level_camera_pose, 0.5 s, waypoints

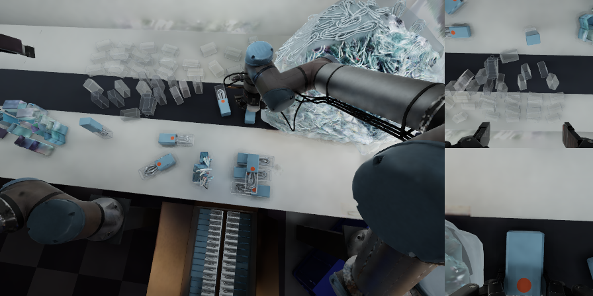R 79 735 409, 0 100 0, -100 0 10, 42. L -505 334 356, 6 88 48, -99 0 11, 87. Camera 754, -5 95 31, 100 6 0
R520684352500600500400500510042 L374584339506588548401500511087

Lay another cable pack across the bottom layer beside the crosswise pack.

R520665347500600499400500510029 L374584339506588548401500511088
